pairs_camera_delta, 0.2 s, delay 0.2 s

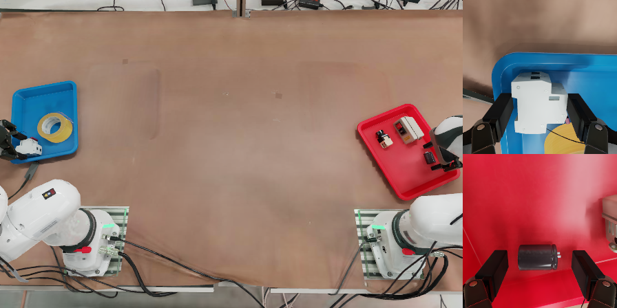R 756 13 1047, 2 31 95, -13 -94 31, 72. L -806 -24 1069, 2 31 95, -22 -93 30, 67. Camera 1033, -2 -31 -95

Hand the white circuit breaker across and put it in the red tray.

R: position x=-2 y=-17 z=-54 rotation rx=-0.2 ry=+0.1 rz=+0.1 grip=-1 | L: position x=+2 y=-12 z=-43 rotation rx=-0.7 ry=+0.3 rz=+0.1 grip=-41
